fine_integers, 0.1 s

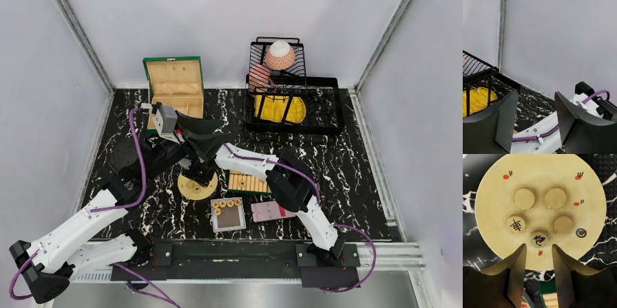R 257 113 44, 11 38 -92, 95 -30 -1, 31. L 203 25 442, 48 -81 32, -88 -44 20, 44. Camera -163 -6 950, 51 1 -86, 0 -100 -1
25718,11312,4378,-23017,-16867,-4712,3134,20286,2538,44247,13059,-5679,16115,4443

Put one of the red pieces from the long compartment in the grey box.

25478,7637,6968,-24644,-14807,-5080,4274,20284,2540,44264,13066,-5682,16109,4464
